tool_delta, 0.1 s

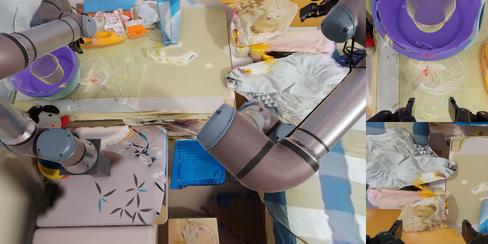R 451 605 609, 1 88 47, -100 1 -1, 87. L -488 927 744, -5 100 -1, -2 1 100, 53. Camera 1217, 1 93 36, 100 -1 0

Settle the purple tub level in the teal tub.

R500500500500500500501 L496500485500500500499
